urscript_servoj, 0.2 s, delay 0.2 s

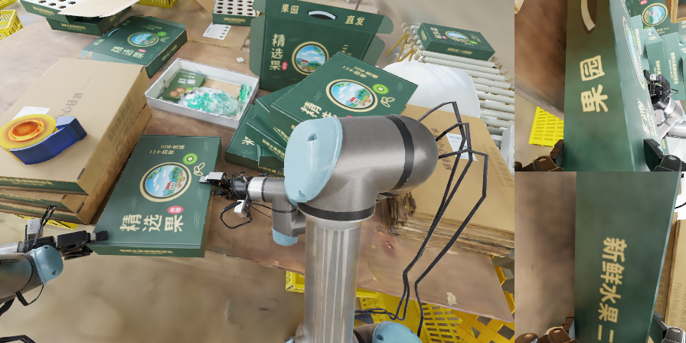R joints 90 -50 131 -216 -34 44, 511 46 81, 41 82 -39, 8 40 91, 76. L joints 112 -69 139 -141 -158 -150, 365 331 77, 24 -91 -35, -7 -37 93, 82. Camera 77 3 767, 56 -16 -81, -16 -98 8
servoj([1.5665, -0.8775, 2.2927, -3.7731, -0.6002, 0.7758]) # right
rq_move(34) # right
servoj([1.9586, -1.1988, 2.4273, -2.4629, -2.7600, -2.6170]) # left
rq_move(18) # left

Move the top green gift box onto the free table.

servoj([1.5682, -0.8401, 2.2853, -3.8041, -0.5984, 0.7751]) # right
rq_move(138) # right
servoj([1.9539, -1.1580, 2.4280, -2.5139, -2.7639, -2.6199]) # left
rq_move(139) # left
